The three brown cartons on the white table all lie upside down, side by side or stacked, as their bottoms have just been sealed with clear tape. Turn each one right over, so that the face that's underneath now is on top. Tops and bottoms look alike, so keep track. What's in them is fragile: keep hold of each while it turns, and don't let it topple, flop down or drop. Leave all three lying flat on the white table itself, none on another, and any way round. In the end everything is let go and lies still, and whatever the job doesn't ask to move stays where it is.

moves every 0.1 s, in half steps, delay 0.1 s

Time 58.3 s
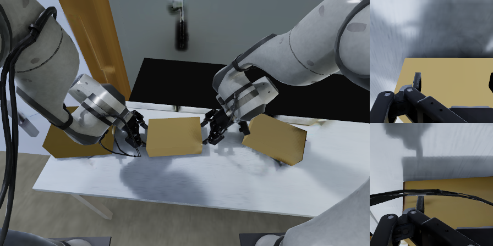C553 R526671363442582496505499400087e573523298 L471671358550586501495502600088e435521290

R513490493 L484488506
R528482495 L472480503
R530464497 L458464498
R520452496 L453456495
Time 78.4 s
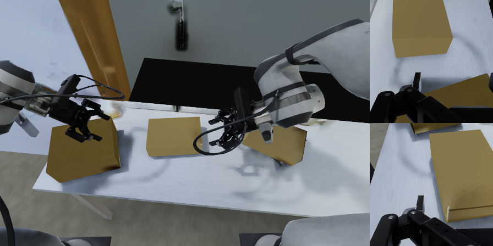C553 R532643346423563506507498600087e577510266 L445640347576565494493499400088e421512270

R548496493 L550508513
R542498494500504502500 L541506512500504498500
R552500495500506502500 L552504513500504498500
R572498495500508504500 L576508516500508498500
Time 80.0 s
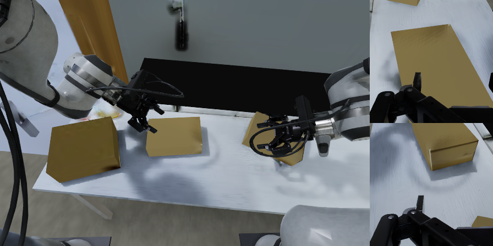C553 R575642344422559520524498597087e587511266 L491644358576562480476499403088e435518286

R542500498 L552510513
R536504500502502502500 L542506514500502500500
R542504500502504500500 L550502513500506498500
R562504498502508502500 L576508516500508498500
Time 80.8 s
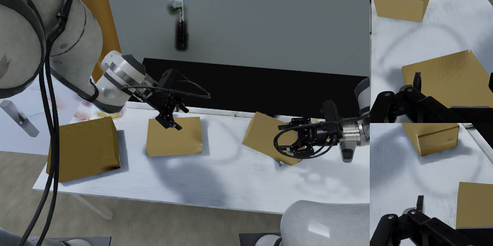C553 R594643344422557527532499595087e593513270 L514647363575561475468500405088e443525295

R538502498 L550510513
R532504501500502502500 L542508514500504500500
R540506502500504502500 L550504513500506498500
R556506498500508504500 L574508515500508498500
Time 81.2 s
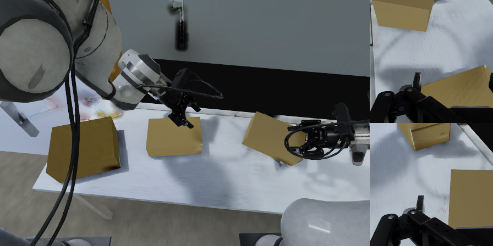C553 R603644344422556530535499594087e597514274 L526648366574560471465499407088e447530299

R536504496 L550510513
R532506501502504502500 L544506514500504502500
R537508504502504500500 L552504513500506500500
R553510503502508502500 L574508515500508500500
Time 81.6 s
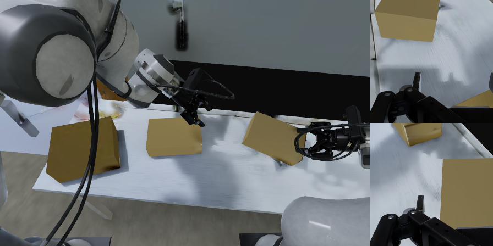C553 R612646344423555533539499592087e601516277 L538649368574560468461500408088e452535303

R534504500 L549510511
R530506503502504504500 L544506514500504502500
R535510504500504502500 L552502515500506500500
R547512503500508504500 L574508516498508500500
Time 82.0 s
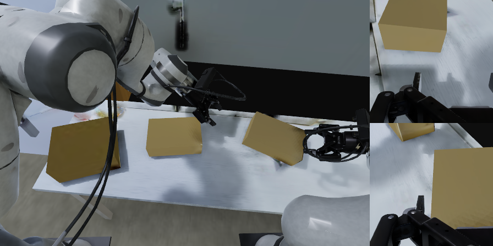C553 R619648344424554536543500590087e605519280 L549651371573560466457500410088e456541307

R530506501502504504500 L552510513
R528508503502504502500 L544506514500504500500
R533512505502504502500 L550502513500504500500
R539514506502506502500 L566506513500506500500
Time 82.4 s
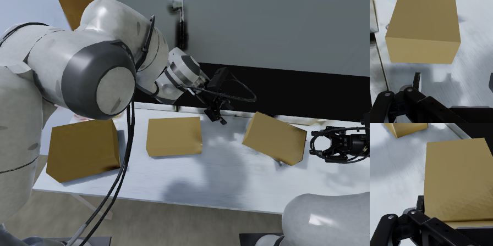C553 R627650344424553539546500589087e609522284 L560652373572559463454500411088e461549310

R528510503 L553510511
R521508504 L535504512
R517506504 L525500509
R516508502 L527502507
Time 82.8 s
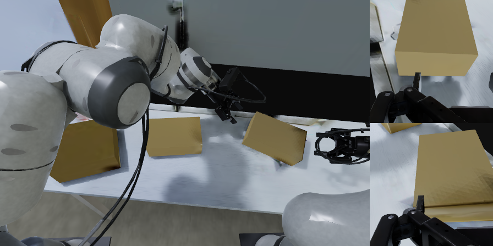C553 R632653345425552540547500588087e613524286 L569653375571559462453500412088e466556312

R512504501 L524504504
R508502501 L519502506
R508502501 L515500505
R508504501 L515502505
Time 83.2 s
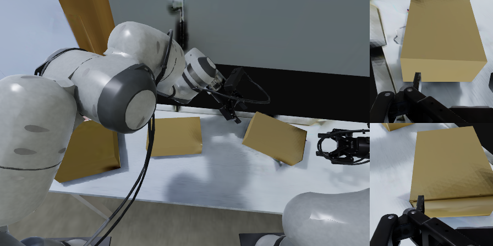C553 R634653345425552540547500588087e614526288 L574654376571559462453500412088e468560313

R508504501 L514502503
R506502501 L515502505
R504500502 L508500503
L504500502
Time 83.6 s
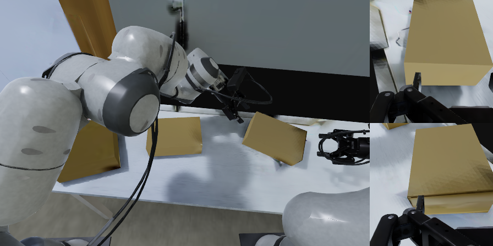C553 R635654345425552540547500588087e615527288 L576654377571559462453500412088e469562313

hold
hold
hold
hold
hold
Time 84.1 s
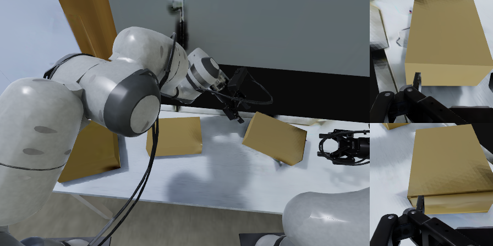C553 R635654345424552540547500588087e615527288 L576654377571559462453500412088e469562313

hold
hold
R500520502 L502520502
R500540504 L502540502
R497562506 L508562499500500498500
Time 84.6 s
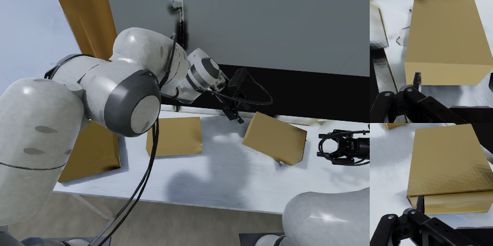C553 R635658345424551540547500588087e617529290 L576658377571559462453499412088e469565314

R493566509 L512564499
R489550511500500500500 L518548496
R485536512 L521534494500498498500
R485518512 L523516492
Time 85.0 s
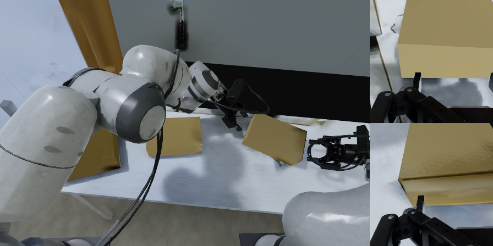C553 R633669347424551540547500588087e620535296 L579669375571558462453500412088e471572315

R483512510 L521510492
R475504513500498500500 L525504487
R467502515 L532500483500500498500
R473500513500498502500 L528500483
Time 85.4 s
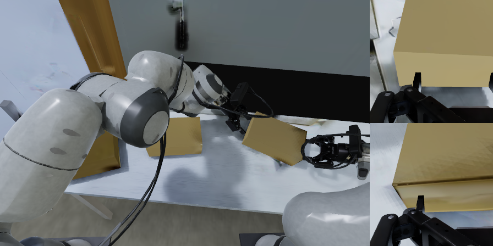C553 R629670350423551539546500589087e620536297 L584670373572558462453500411088e473574315

R475498511 L522500484
R475484511 L520486484
R477470510 L520474484
R477448508500496504500 L520450480
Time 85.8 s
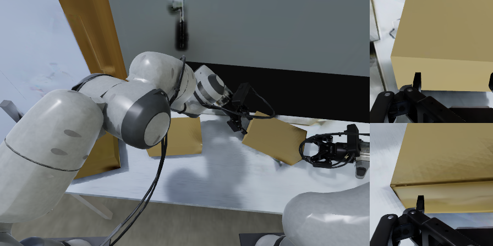C553 R629669350424551540546500589087e619534296 L584669374572559463454501411088e473572314

R479432506500494504500 L520434476498498496500
R476454504500494504500 L520454476
R476484504 L520482478
R474504505 L518502480
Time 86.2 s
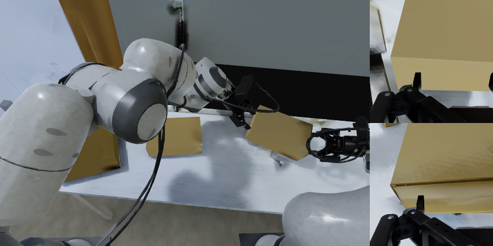C553 R629661350423551538545500590087e616530292 L584661373572559464455500411088e472567313

R477498506 L520494484
R477492508 L523486486
R477492508 L522488484
R477494506 L520490482
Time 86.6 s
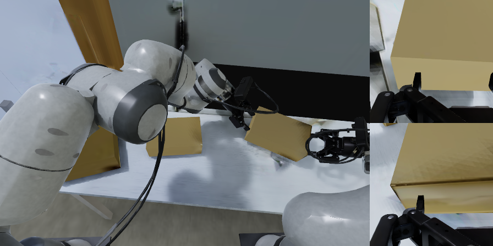C553 R629661350423551539545500590087e617530292 L584662373572559464455501411088e472566313

R477494506 L520490482
R477494506 L520490482
R477494506 L520490482
R477494506 L520490482
R477494506 L520490482
R477494506 L520490482
R475484507510498503500 L520480482503502490500
R475474507519498504500 L520472480510502481500
R472462505530496503500 L520460476515502472500
R472460505536494502500 L519458474521502468500
R472462505540492502500 L518458476523502466500
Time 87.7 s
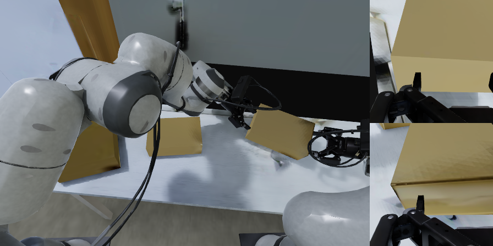C553 R629656350423544547543481588087e617529290 L584657373581551470456519412088e468562313

R470464505538492502500 L515460474523504467500
R470468505538492500500 L517462474523504467500
R473468507538490500500 L518462476523506467500
R472470505538488500500 L517466474523506467500
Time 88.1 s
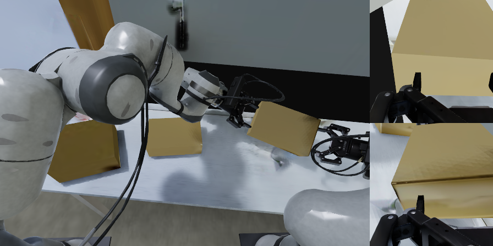C553 R628649350422531554539456581087e620529287 L584650372590538476460543419088e463557314

R473472507538488500500 L517466474525508469500
R473476507538488498500 L517468474525508471500
R473476507538488498500 L518468476525510471500
R475476507536486496500 L519472474525512471500
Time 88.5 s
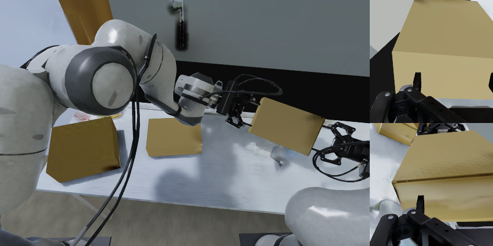C553 R628644350419518556532434568087e623531287 L584645371594524478467566432088e458557316

R475478507536486496500 L520476476525512471500
R474480505536484494500 L520480476527510473500
R474480505538484496500 L520480476528512475500
R475482507536484494500 L522480476530512477500
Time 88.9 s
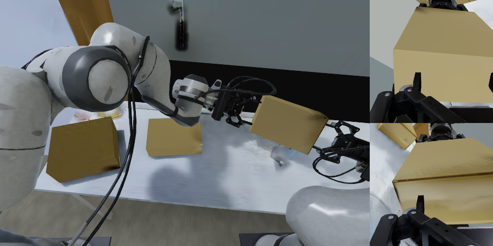C553 R627641350416509553522416550087e627534287 L583641370596512475477583450088e456560319

R475484507536486494500 L522482476530514477500
R475486507535484492500 L522486476530512477500
R472486505535484492500 L520486476530514479500
R475488507533484493500 L522488478530514481500
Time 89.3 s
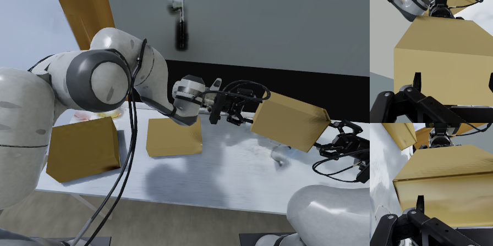C553 R627638350412503547512405528087e630537288 L583638370595503469487595472088e455564321

R475488507533484491500 L522488478530514481500
R475490507533484491500 L524492477532514483500
R475492509533484491500 L522494478532514483500
R477494506533482491500 L522494478531516485500
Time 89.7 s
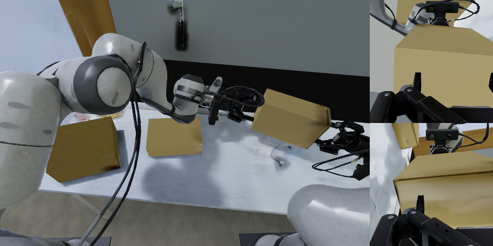C553 R627637350408500539502400504087e632540289 L583636369592500462498600496088e455568322

R479496506531480489500 L522498476531520487500
R479498508531478489500 L522500478531520489500
R479498508529478489500 L522500482531520491500
R479500506529478487500 L522502482531520491500
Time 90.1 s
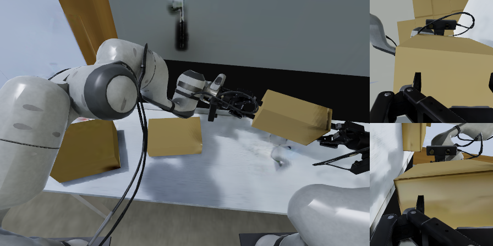C553 R627637350404502528492402481087e633542290 L583636369587503451507598519088e457573323

R481500506529478485500 L522504482533520491500
R479502506529478485500 L522506484533518493500
R479506508529480485500 L520508484534516495500
R479508508528480483500 L523510486534516495500
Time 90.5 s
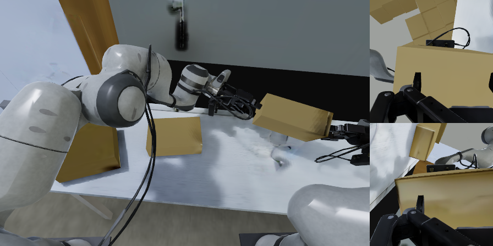C553 R628638350402511516484411458087e633543291 L582638368580512442516590541088e461578322

R481508508526482483500 L523510486534516495500
R481508508526482481500 L523512488534514497500
R479510508526484481500 L521514488534514497500
R479514506526484479500 L521516488536512498500
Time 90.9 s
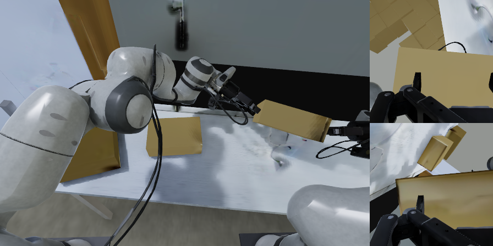C553 R629641351403523508477424439087e631541292 L582641368574526438524576561088e464579321

R479514506526484479500 L521516488536512498500
R478518504526486479500 L521518488536510500500
R479520506526488479500 L521520488536510502500
R478522504526488479500 L521524488536510502500
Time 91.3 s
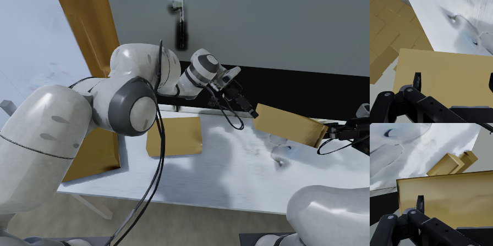C553 R629646351408539506471443423087e627537291 L582646369569543442529557577088e466576319

R479524506526488477500 L521526488536508500500
R477528506526490477500 L519530490536506500500
R474532503526492477500 L517532488536506502500
R476534502526492477500 L519534488537506504500
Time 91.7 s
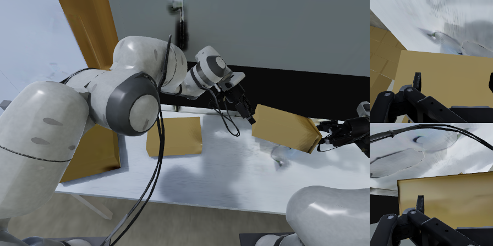C553 R630653352417555509467465412087e622532290 L582653369564560452533535588088e469569316

R476536502526494477500 L519536488536504502500
R474538505524494477500 L517540488536502502500
R472540503524496477500 L517540488534502502500
R474534503517498486500 L519530488524500502500
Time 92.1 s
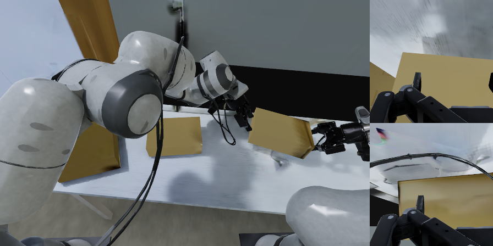C553 R631662352428568518466488407087e619529288 L582662370560574468535512593088e471563312

R472530501510498495500 L519526486512500499500
R472514505 L517510488
R477512506 L519506492
R478510504 L521508490
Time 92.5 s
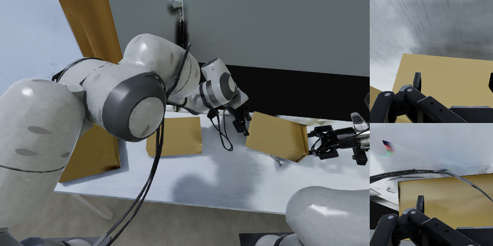C553 R631667352431569521465494406087e619529288 L581667370559576473535506593088e472562310

R478510504 L521506490
R480510504 L519506492
R480506504 L517500492
R480508504 L517504492
